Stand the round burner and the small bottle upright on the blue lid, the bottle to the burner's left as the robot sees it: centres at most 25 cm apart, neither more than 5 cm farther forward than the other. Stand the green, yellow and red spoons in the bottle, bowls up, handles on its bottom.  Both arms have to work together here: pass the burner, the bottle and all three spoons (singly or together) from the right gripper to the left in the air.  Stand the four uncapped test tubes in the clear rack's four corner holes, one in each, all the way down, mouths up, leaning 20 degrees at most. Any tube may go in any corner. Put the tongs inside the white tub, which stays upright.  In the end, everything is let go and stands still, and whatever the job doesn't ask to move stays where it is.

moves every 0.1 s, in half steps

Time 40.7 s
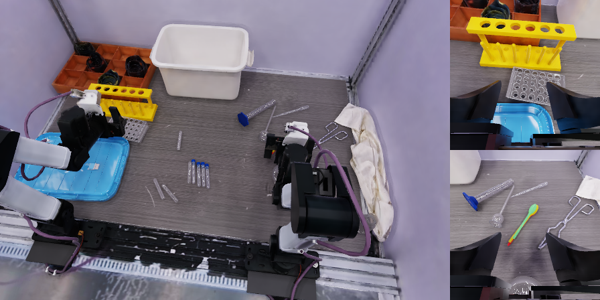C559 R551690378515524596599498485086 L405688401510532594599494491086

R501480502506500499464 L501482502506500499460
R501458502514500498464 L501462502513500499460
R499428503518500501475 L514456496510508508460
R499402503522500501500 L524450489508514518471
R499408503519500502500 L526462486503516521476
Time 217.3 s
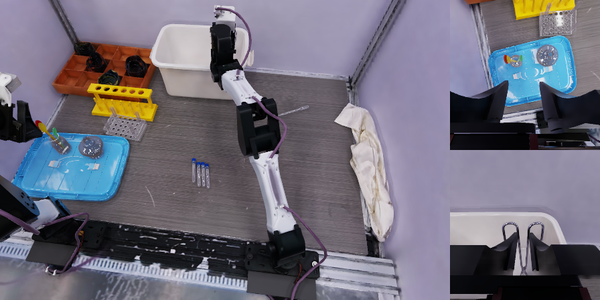C559 R502657472509504600600501491023 L367657366521572567595499470059

hold
R500494500
R500492500
R498492501
R498492501502498499515
R498492501502498499515
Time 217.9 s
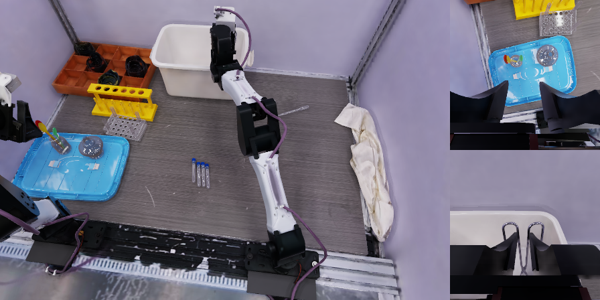C559 R502658472509505600600500491029 L367657366521572567595499470059

R498492501502500499514
R497494499
hold
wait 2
R500490491
R498484481
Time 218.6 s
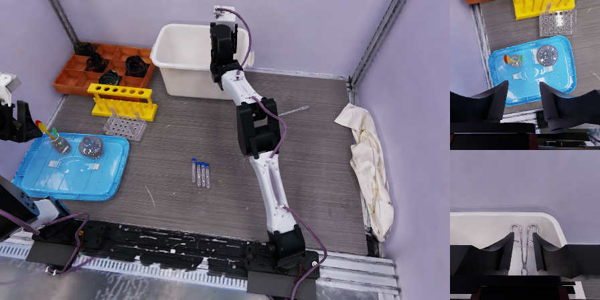C559 R502658472509504600600501491036 L367657366521572567595499470059

R498472461
R499450445500498500500
R500420428498494501500
R500396419496490502500
R497400422495488503500
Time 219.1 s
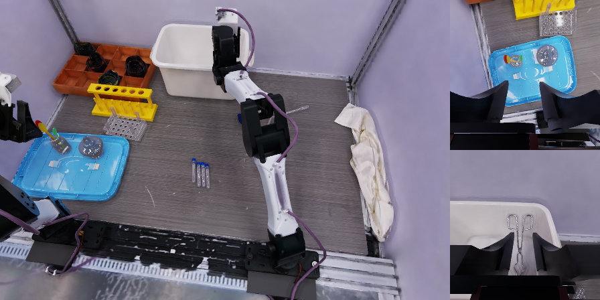C559 R505653462508510599600498492036 L367657366521572567595499470059

R498422419483484501500
R497458418471482500500
R500496419462480498500
R499520436464484499500
R500526443465486501500
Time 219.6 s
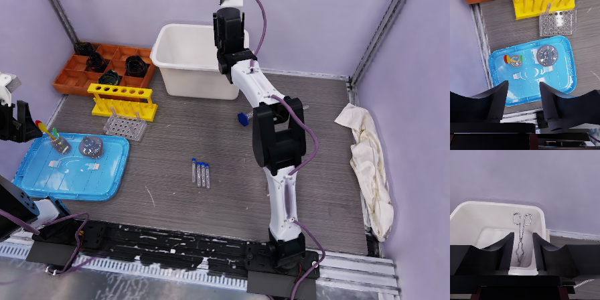C559 R504638449500517598600498500036 L367657366521572567595499470059

R501528449467488500500
R506526451470488501500
R510514454474490501500
R509500458479492503500
R507496462484494503500
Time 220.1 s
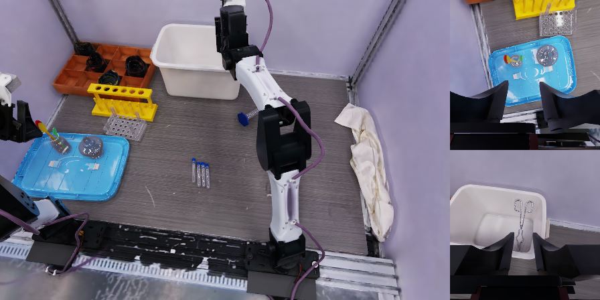C559 R505641443495531595600498505036 L367657366521572567595499470059

R504496465486494502500
R503494468486494504500
R504490470488494503500
R505488473490496502500
R506484480493496503500
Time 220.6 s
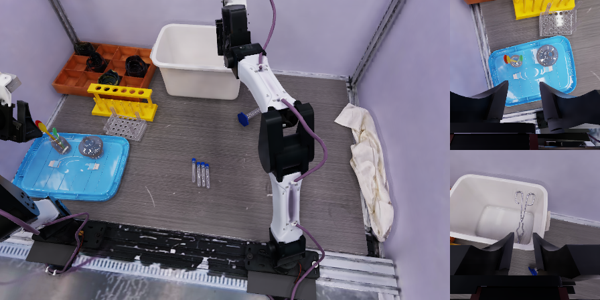C559 R505642439493537593600498508036 L367657366521572567595499470059

R503482483
R503478488
R502474490
R503472492
R503470492
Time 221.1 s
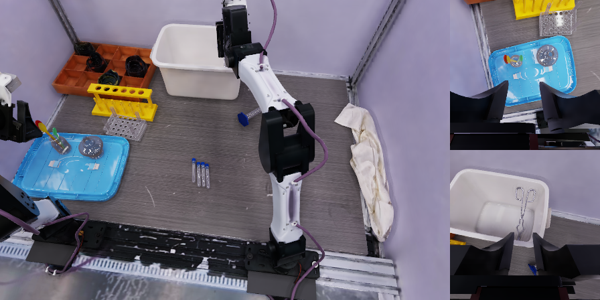C559 R506643438492540591600499509036 L367657366521572567595499470059

R504470494
R502476495
R499488498
hold
R499514503
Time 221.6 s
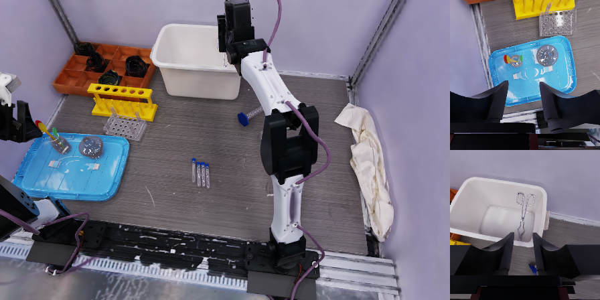C559 R506638437491537592600501509036 L367657366521572567595499470059

R499516503
R499514503
R499514503
R499514503
R499514503
R499512503
R499512503
R499512503
R499512503
R499512503
R499512503
R499512503
R499512503
R499510503
R499508503
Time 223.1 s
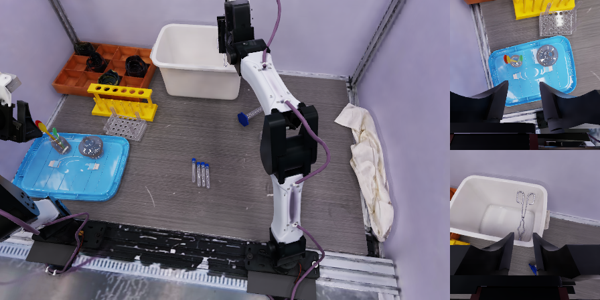C559 R506639437491538592600500509036 L367657366521572567595499470059

R498504501
hold
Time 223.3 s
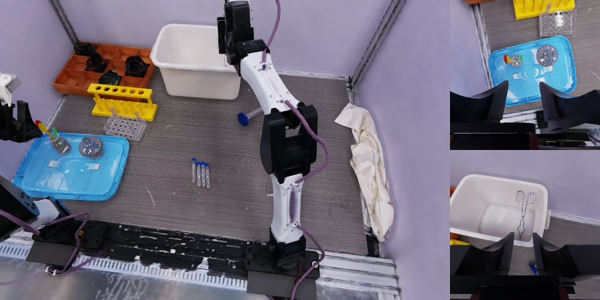C559 R506639438491538592600500509036 L367657366521572567595499470059

done
